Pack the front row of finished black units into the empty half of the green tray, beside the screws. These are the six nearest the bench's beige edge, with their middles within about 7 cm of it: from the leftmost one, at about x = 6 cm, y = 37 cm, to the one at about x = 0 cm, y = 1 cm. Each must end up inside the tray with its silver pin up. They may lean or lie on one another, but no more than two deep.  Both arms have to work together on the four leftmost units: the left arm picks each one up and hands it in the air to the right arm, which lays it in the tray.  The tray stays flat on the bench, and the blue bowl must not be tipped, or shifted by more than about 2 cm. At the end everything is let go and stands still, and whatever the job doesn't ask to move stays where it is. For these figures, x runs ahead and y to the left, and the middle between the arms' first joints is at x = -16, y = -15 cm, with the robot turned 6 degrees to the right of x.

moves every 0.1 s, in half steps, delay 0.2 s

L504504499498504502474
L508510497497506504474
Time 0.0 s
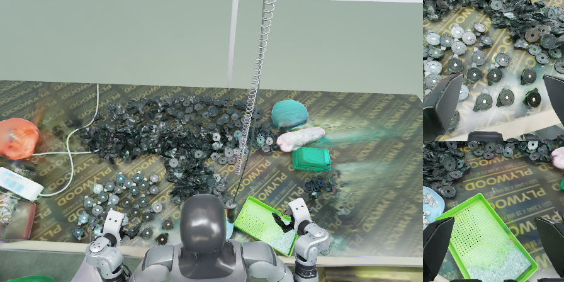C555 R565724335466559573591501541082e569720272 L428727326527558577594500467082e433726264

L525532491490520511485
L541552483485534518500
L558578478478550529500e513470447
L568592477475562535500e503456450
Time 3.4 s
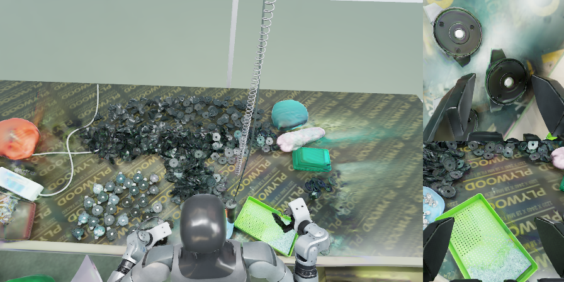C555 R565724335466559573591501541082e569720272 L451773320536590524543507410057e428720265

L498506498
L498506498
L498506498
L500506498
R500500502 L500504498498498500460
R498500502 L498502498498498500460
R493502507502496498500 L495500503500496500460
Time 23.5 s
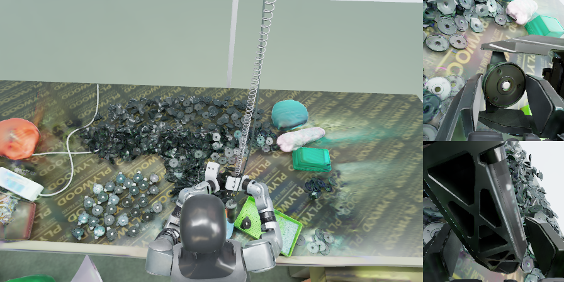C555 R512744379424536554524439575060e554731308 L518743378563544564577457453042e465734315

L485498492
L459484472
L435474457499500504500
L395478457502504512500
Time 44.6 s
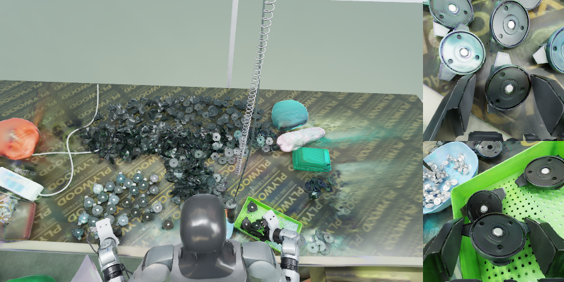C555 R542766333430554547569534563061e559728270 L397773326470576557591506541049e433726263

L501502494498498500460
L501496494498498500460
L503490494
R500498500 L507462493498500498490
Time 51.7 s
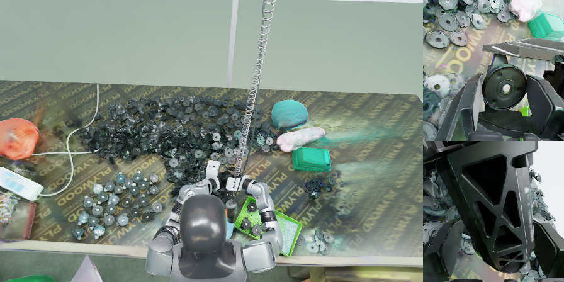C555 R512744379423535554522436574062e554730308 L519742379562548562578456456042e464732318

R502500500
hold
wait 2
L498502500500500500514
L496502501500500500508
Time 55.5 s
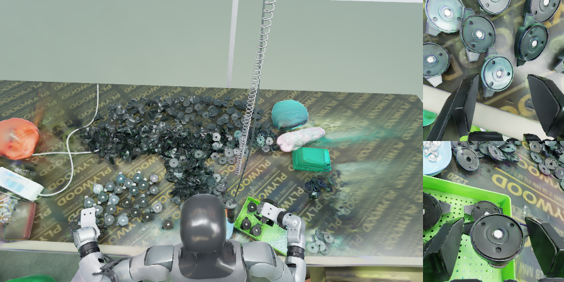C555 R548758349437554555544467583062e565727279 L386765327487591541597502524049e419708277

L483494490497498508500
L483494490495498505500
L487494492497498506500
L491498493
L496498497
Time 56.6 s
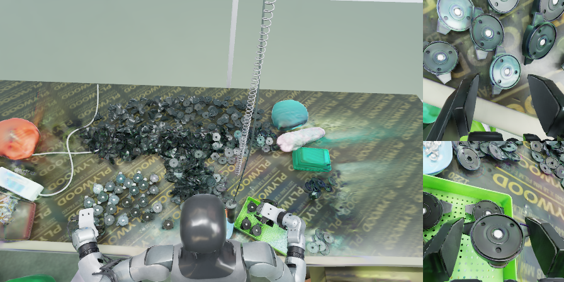C555 R548758349437555555544467583062e565727279 L384764326484591539597506525051e419708277

R497536506 L505534507
R498538502 L501540504
R498534500 L498540498
R498522500 L496534497
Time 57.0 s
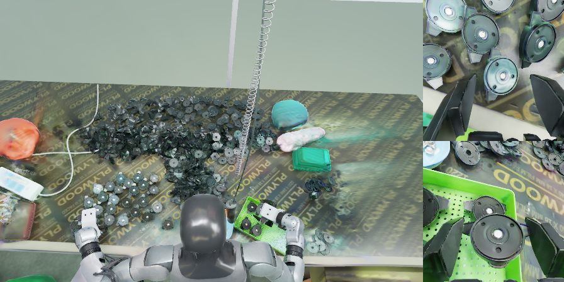C555 R548763350437555555545467583062e564728280 L385768327485590540597505525054e419710278

R496512501 L498526500
R496506501 L498516498
R496502501 L500512498
L503508496
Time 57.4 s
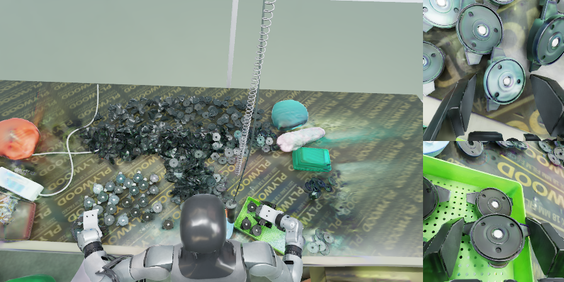C555 R548766349437555555545467583062e563729281 L384772327484590539596506526054e420713280

L503508496
L505508495
L505508495
L503508494
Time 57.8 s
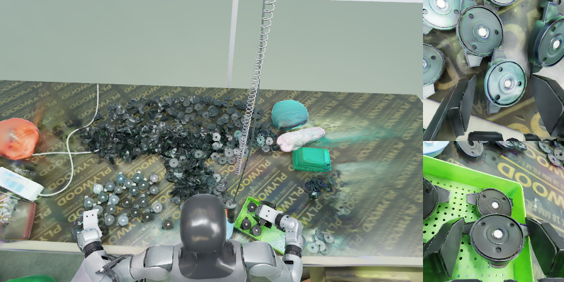C555 R548766350437555555544467583062e563729281 L384773327484590540597506525054e420713280

L503508494
L503508494
L505508497
R500500500500498500514 L505504495498498498460
R500500500500498500509 L505502495498498498460
R502502498500500500507 L501502494498496500460
R502500498 L501502496498498498460
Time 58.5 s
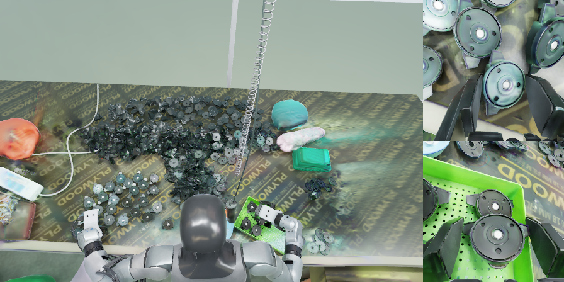C555 R548766350437555555544467584071e563729282 L384773328484590540597506525041e420713280

R502498500 L503496496498498498460
L503490494498498498460
L506460497
R502496498 L510432503504502499490
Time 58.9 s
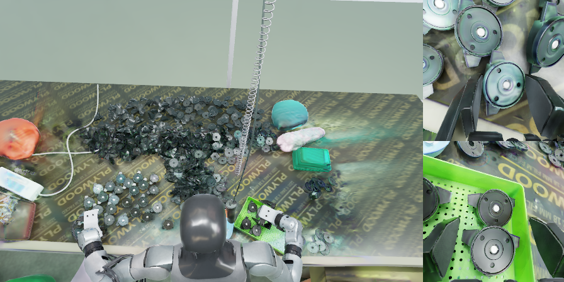C555 R548766350437554555544467583070e563729282 L385773327484591539596506526041e419712279

R503490496 L542414550515508496490
R505482497 L572416595523512491490
R508468497 L605430621530516488490
R513458496 L615444621530518488490
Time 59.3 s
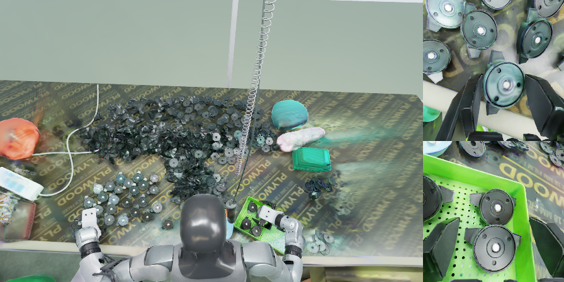C555 R548765349437555554544467584070e564728281 L390762331487590542597503524041e419710279

R508446499504498501500 L630458615530522484490
R502438502508496501500 L635466607528524484490
R488438515512494502500 L642474596526526483490e527554554
R479440523512494502500 L647474591526528483490e533554557
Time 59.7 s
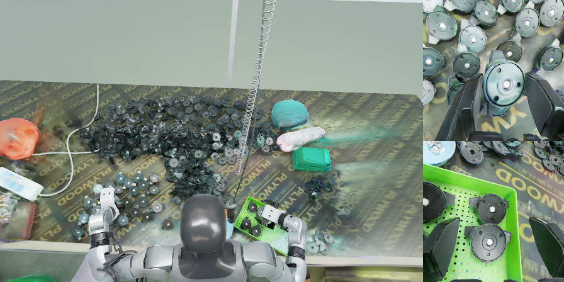C555 R550757348436554554542466584070e566726279 L411754353500581559599491512041e421716286

R469446532514492502500 L650472581526530483490
R467450536516492502500 L653470573526530483490
R463456537516490502500 L661470562527530481490
R461460537516490500500 L666466557525530481490
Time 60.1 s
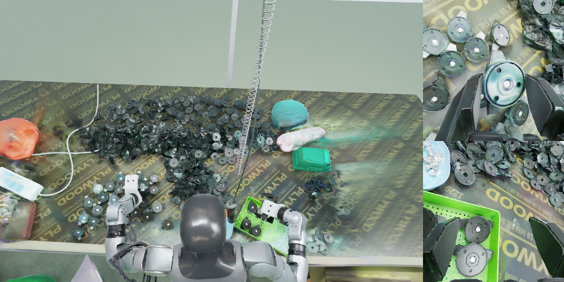C555 R546749352433550555539460583070e567726280 L433751366516571569598481497041e426723295

R459464537516490500500 L672464544523530481490
R457470536516490498500 L675462534521530481490
R456474538514490498500 L677466518517530480490
R454474538514490498500 L676464510515528482490
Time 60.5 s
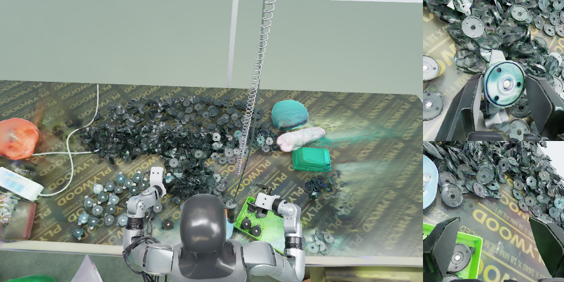C555 R538741359429543556533451581070e566727287 L465747376538557573592470476041e437731304

R456480538512492500500 L676464498513524482490e594524535
R459484537510494501500 L675464490510522483490e601520526
R463490533508494501500 L659472487508518487490
R466494530506496501500 L645480489507516491490
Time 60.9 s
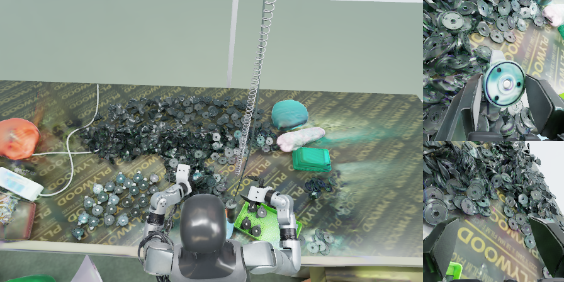C555 R530737366426539555528444578070e565728294 L495742376555547569583459462041e451735310

R475500523 L615494504507512493490
R480502515502498500500 L589500516507510495490
R488502511 L554498517506506497490
R491498509 L537492511506506497490
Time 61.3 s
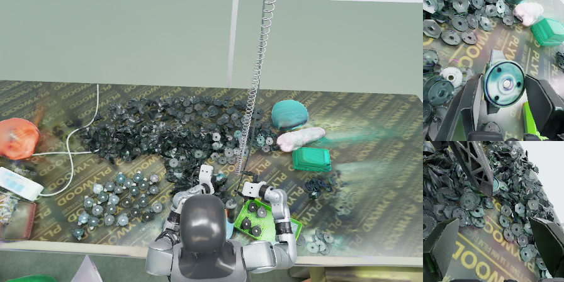C555 R526737369425538554527443578070e563728298 L514743377560544567580457458041e463736312

R495496507 L524486503506506497490
R495496505 L520480501506506497490
R497496506 L518478498506506497490
R495496503 L518478498506506497490
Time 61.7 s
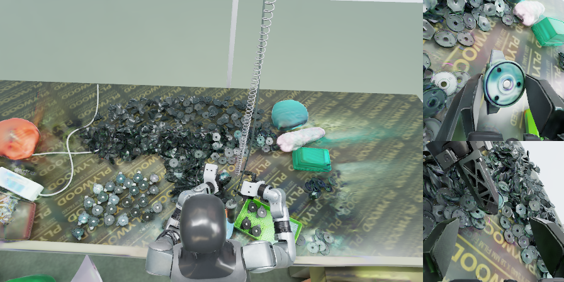C555 R525737370425538553526443578070e563728299 L516745378560545567580457457041e464735313

R497496504 L518478498506506497490
L518478498506504497490
L514484498
L508488499
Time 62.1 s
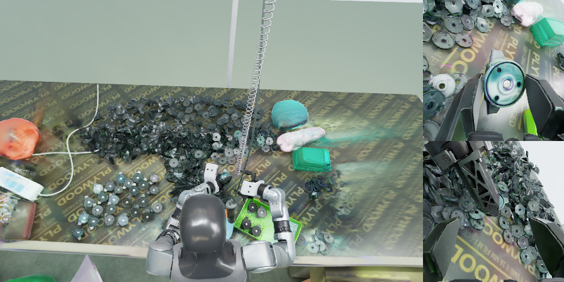C555 R525737370424537554527442577070e563728299 L517744378561543567579457456041e465735313

L502490500
L502494500
hold
hold
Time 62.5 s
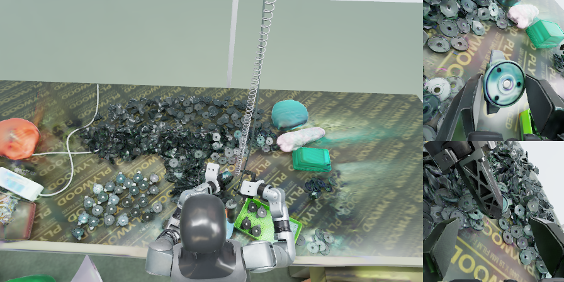C555 R525737370424537554526442577070e563728299 L518742378562542567578457455041e465735314

hold
R495504503500500500508
R491506507502500500508
R475518517500498502505
R464526527
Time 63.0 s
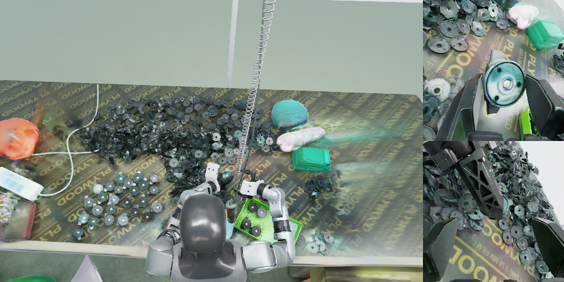C555 R524737371425537554527442577077e562729300 L518742378562542567578457455041e465735314

R453530532
R451532532
R458528525
R467524520
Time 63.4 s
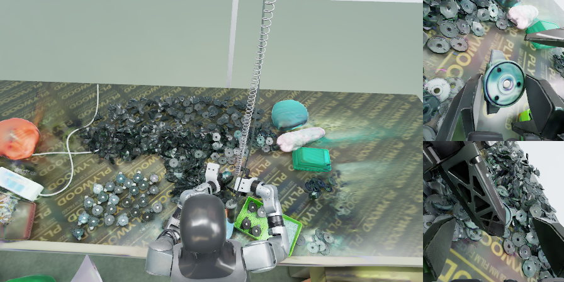C555 R517741376424536554527443577078e558730305 L518742378562542567578457455041e465735314

R480516511
R487508506
R494502501
R494500501
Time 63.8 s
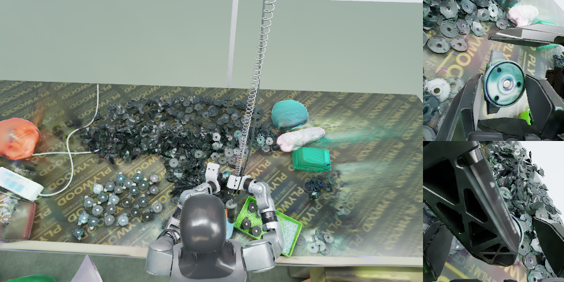C555 R513744379424537553527443578078e555730308 L518742378562542567578457455041e465735314

R494498499
R496498499
R496496499
R496496499
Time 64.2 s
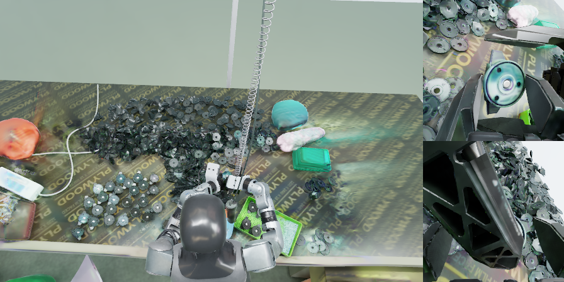C555 R513744379424537553527443578078e555730308 L518742378562542567578457455041e465735314

R496496499
R496498499
hold
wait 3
R500500500500500502460
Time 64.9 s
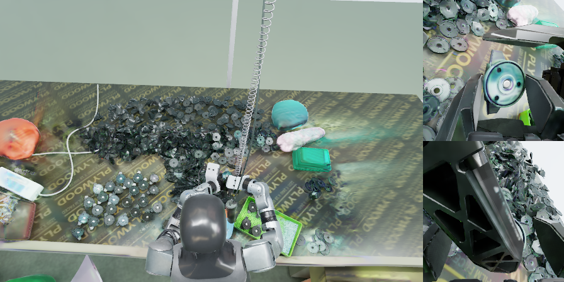C555 R512744379424537553526443578078e555730308 L518742378562542567578457455041e465735314

R500500500500500502460
R502500500500500500460
R502500500500500500460
R502500500500500500460
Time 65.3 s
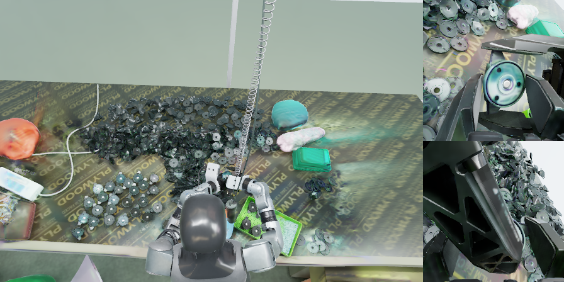C555 R512744379424537553526442577060e555730308 L518742378562542567578457455041e465735314

R502500500500500500460
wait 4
L498502502500500500514
L496502501500500500508
L490500497500500500506
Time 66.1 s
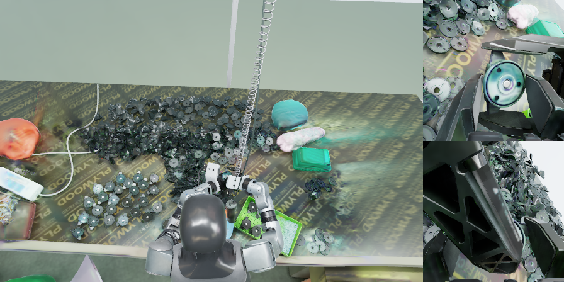C555 R512744379423536553526442577060e555730308 L518742378562542567578457455042e465735314

L485498492
L459484472498498502500
L433476459
L393478473495490505500
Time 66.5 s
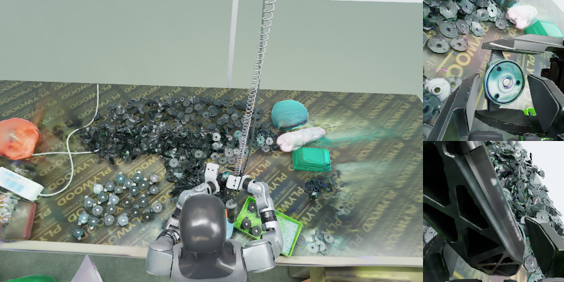C555 R512744379423537553526442578060e555730308 L517741377562542567578457454049e464735313

L363488497493484509500
R502498498 L344500517488478513500
R505498495498500502490 L339510525484474514500
R519494480490502503490 L339514523482470516500
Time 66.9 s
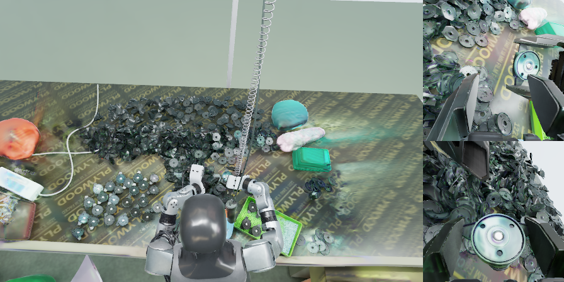C555 R512744379423537553526442577060e555730308 L495738375554547570583460463049e455735311

R531492468481504505490 L340518519482468516500
R545492448471506506490 L335520508482466516500
R552496432464508509490 L335520500479464517500
R556504417460510511490 L336520488479462517500e429464476
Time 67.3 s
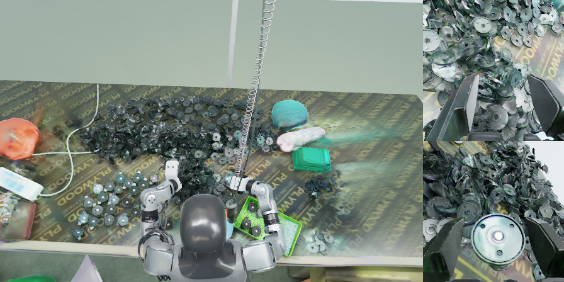C555 R517744374424540551529451582060e558730303 L468741378535559573592466482049e444731311

R553510410458510512490 L336522478477460519500e429462470
R549518410458510510490 L339518468479460519500
R546526413458510510490 L348520459479462517500
R536534426464510509490 L344520446479460519500
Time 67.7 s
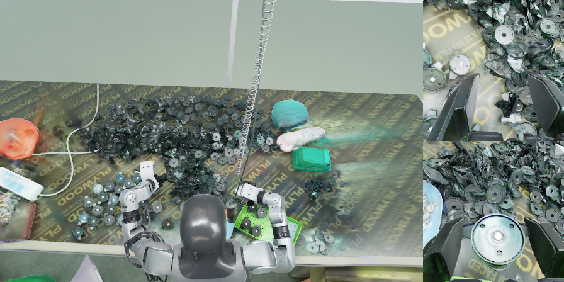C555 R527746358424548544536475590060e563729292 L441744376512570570597477506049e433725307

R530538440469508508490 L341518438479458521500
R520536460475506505490 L345516426479458521500e455462447
R514536474479504505490 L348514419481458522500e457458444
R508528485486504502490 L359514412483460520500
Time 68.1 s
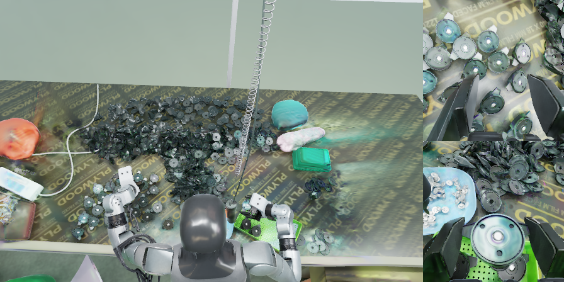C555 R532751348424552538541493591060e565728284 L418747367491578562596489527049e426721302

R504522488490502503490 L365510411485462518500
R499512492e509492495 L360506400485462522500
R499510492e509490495 L361506394485462522500
R499506494 L369510391487466520500
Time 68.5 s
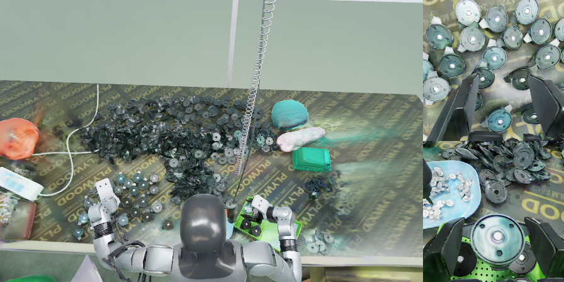C555 R534755347424554536542500591060e565728283 L393752350468583546587506550049e421715291

R499506494 L374510390489470521500
R503506494 L388516400491476519500
R503506494 L403520414494480517500
R501504496 L429524442496486514500
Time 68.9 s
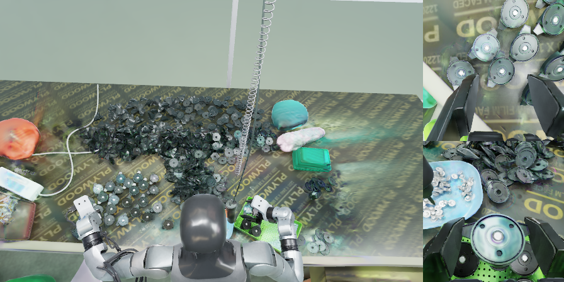C555 R533755346423553535542500591060e566727283 L376757333456583534577516561049e419712285

L449530459494490511500
L467522473493494507500
L476510481493496507500
L480498481493496507500
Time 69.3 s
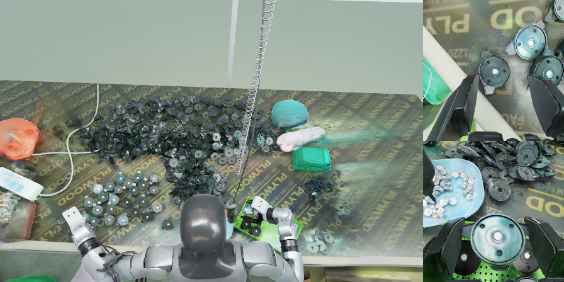C555 R533756346423554535542501591060e566727283 L367762326450581530572520567049e419713283

L482492483495496507500
L484492484495496505500
L486490484495498505500
L486490486495498505500
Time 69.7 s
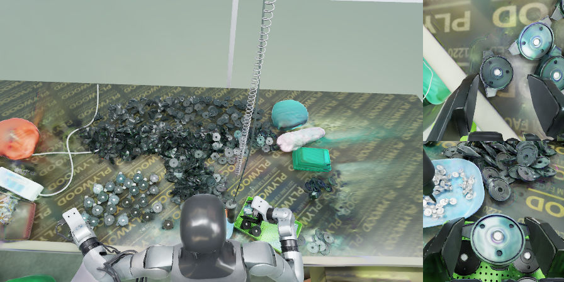C555 R533756346423554535542501591060e566727283 L366764326449581529571521567049e420713284

L487490488
L493492495
L495496495
L496498497
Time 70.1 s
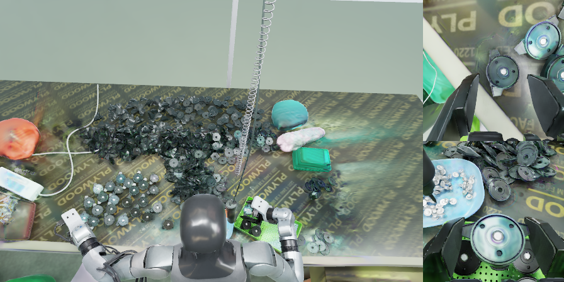C555 R533756346423554535542501591060e566727283 L365763324447581527571523567049e419713284

hold
hold
hold
hold
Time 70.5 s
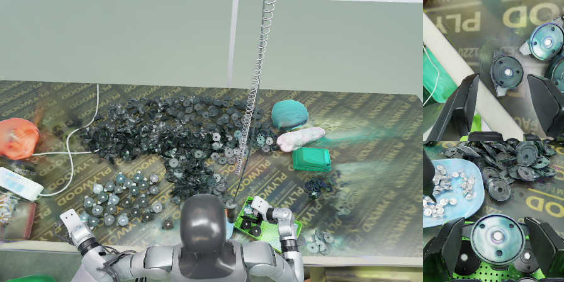C555 R533756346423554535542501591060e566727283 L364763324447580527570524567049e419713284

R502506500 L502506502500500500507
R504512503 L502510502502500500507
R504526503 L501524506
R504536503 L501538508
R502538502 L497544506
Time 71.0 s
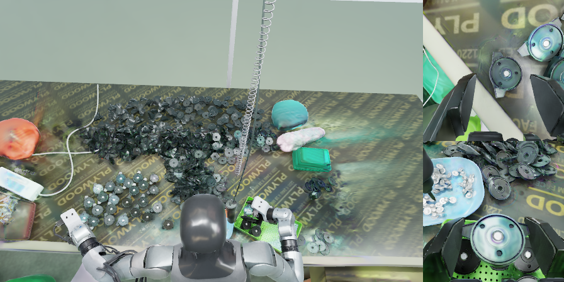C555 R534757346423554535542501591060e566727283 L364763324447580527570524567055e419713284

R500534502 L492542497
R500522502 L491536493
R498514500 L493528493
R498506500 L497520494
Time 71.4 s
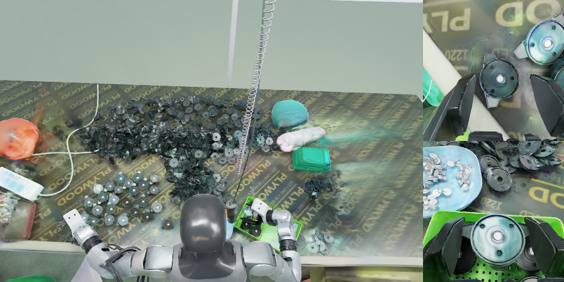C555 R534763346423554535543502590060e564728284 L363770326447580528570523568055e421716288

R496504501 L501514494
L505510497
L506510497
L506510497
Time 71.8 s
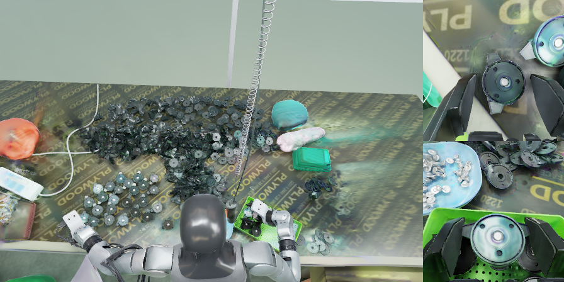C555 R534764346423554535542501591060e564729284 L362771325446579528570524568055e421716290

L506510497
L506510497
L506510497
L506510497
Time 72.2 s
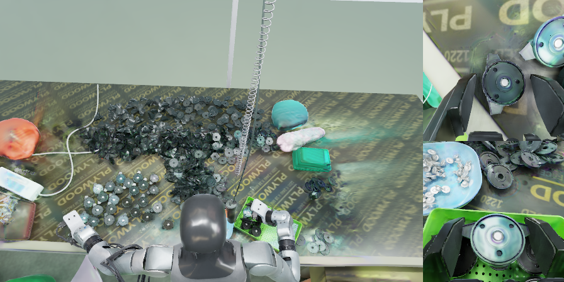C555 R534764346423554535542501591060e564729284 L362771326446579528570524568055e421716290

L505510497
L506510497
R500500500500502500514 L507508495499498496460
R500500500500502500509 L506506497499498496460
R500500500500500500507 L505504495498498498460
L503504494498498498460
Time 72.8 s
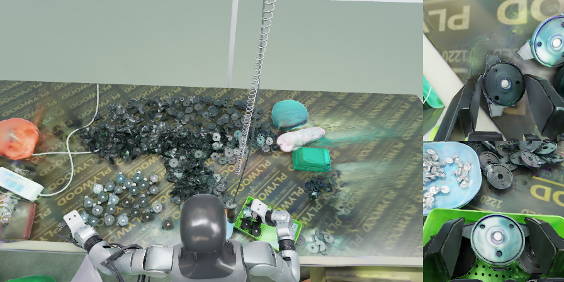C555 R534764346424554536543501590070e564729284 L362771326446579528570524567042e421716290

L505498497498500498460
L505494495
R502498500 L512466498501500496490
L518438502505500497490
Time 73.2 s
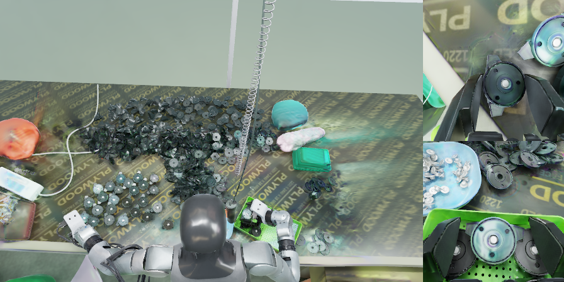C555 R534764346424554536543501590069e564729284 L363771325446580528570524567042e421716289

R504492499 L546420549515510496490
R506486499 L572416597525518493490
R508474497 L598430622530524490490
R511468495 L608444624530528488490
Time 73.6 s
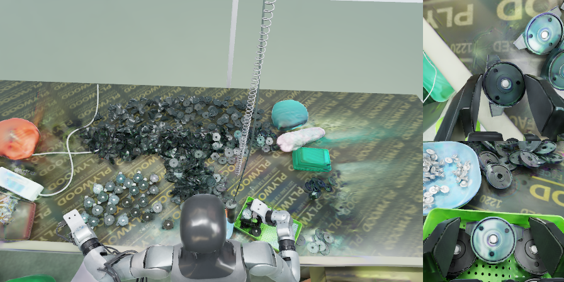C555 R534764346424554536543501590069e564729284 L368764326449581529572522565042e420714284

R513458496502500500500 L618454623532532488490
R512452498506500501500 L619458617532534488490
R509448505510500499500 L627466608532538486490
R504448513514500498500e518482498 L629466602532540486490e524536534
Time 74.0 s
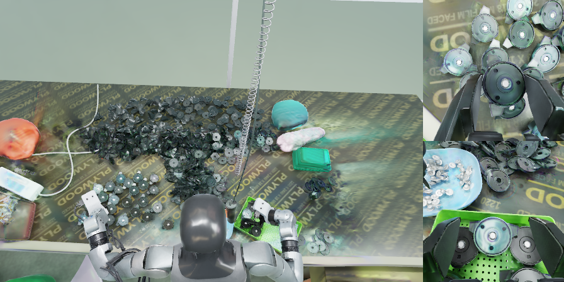C555 R536758345424554536543500590069e566727282 L386756347461578550583506555042e421717286

R499452522519498496500 L637468593532542484490e526536534
R494456527521498497500 L637468587530544486490
R490462531520498499500 L639466575528544488490
R492464531523496497500 L646466572530546486490
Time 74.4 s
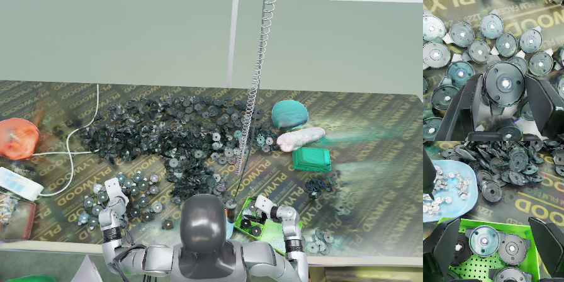C555 R536750348424552540541491591069e568724283 L413752365486569571594488530042e426724292

R491468533523496497500 L653466563528546484490
R491470533523496495500 L654466555528546484490
R489474533523498495500 L660466542527546481490
R487476533523498493500 L661466534525546481490
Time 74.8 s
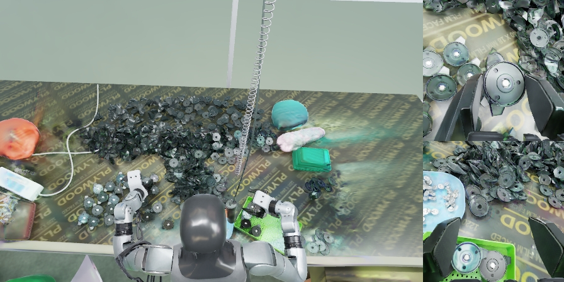C555 R534744353424548544539480590069e568725286 L435749375510560580597477506042e430728297

R485478534523498495500 L665464520523544481490e550526535
R483478536523496495500 L666464513521544481490e556526536
R483480536521498495500 L665464500519540480490
R481482536521498495500 L665466492517540482490
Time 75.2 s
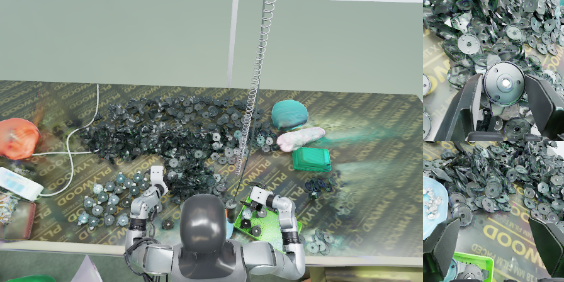C555 R532740360425543549536465586069e567726290 L467745380541545579590464474042e438732302

R479486535519498496500 L668464483515536480490
R479488535517498496500 L667464476513534480490
R480492532512498498500 L655470475510528483490
R482496526510498497500 L642474481510524485490
